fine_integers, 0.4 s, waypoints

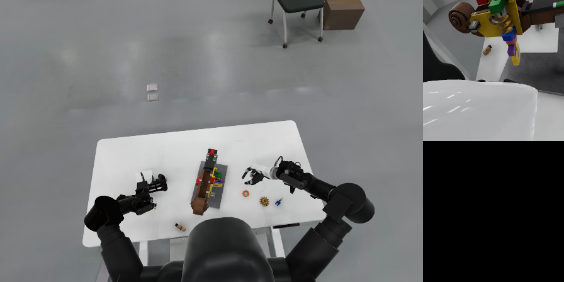R 377 -159 197, -29 84 -45, 92 12 -37, 26, tips -57 133 184, -66 177 196, -55 135 143, -77 133 138, -98 136 136. L 478 304 17, 4 -9 -100, 100 5 3, 17, tips 24 136 190, 29 173 201, 30 137 150, 52 135 148, 72 138 148. Camera 2 -7 1229, 50 -1 -87, -6 -100 -2
37701,-15864,19679,-15327,-14000,-5068,2598,-5728,13326,18390,-6553,17723,19564,-5490,13471,14323,-7715,13331,13770,-9769,13638,13557,47765,30359,1669,21077,22054,-620,1686,2436,13644,19042,2945,17315,20109,2975,13687,15045,5205,13460,14771,7233,13754,14824

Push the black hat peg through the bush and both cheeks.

37702,-15874,19654,-15330,-14019,-5058,2998,-5721,13341,18383,-6534,17650,19552,-5490,13471,14322,-7715,13331,13770,-9768,13638,13556,47793,30119,1668,21123,21920,-663,0,2437,13640,19044,2944,17311,20108,2975,13687,15045,5205,13460,14771,7233,13754,14824
